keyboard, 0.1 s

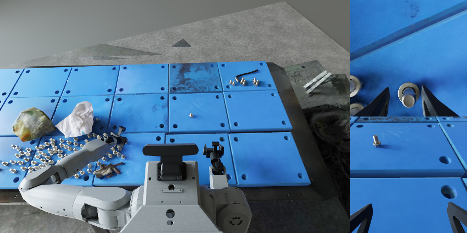R 227 1211 532, 0 40 92, 100 0 0, 89. L -411 1272 609, 22 84 49, 91 0 -41, 37. Camera 1371, -2 84 54, 100 2 0

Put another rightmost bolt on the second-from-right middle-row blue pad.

L> x12
